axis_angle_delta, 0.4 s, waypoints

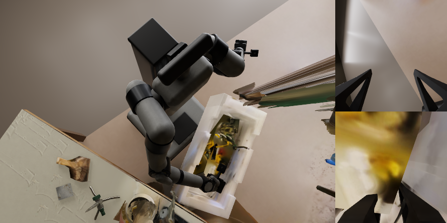R 475 -113 -243, 7 17 -98, 93 33 13, 31. L 34 585 -290, -8 63 -77, 61 -58 -54, 89. Base. Camera 197 -209 1134, -13 12 -98, 68 73 0

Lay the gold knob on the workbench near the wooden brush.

right position: -0.7 -0.6 0.4; rotation: -0.51 0.84 0.16 3.1; gripper: 2.8
left position: 0.0 0.0 0.0; gripper: 8.9
base: 0.0 0.0 0.0
